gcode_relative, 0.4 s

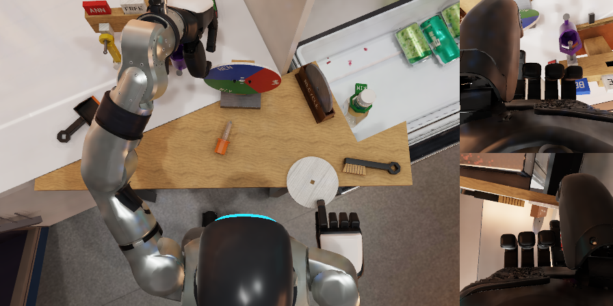R 105 -177 12, 74 45 -50, 50 14 86, 33, tips -65 75 186, -70 126 191, -56 85 122, -74 95 116, -93 101 109. L 379 63 231, -13 -36 -92, -97 23 5, 20, tips -24 -76 194, -26 -117 199, -29 -83 134, -49 -87 131, -70 -93 128. Camera 81 27 878, 18 0 -98, -1 -100 0

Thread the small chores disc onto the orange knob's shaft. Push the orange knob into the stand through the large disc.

T1 G91 G1 X0.0 Y0.0 Z0.0 A0.0 B0.0 C0.0 S31.2
T2 G91 G1 X-1.8 Y-2.0 Z-0.7 A4.1 B-8.4 C-14.0 S28.0
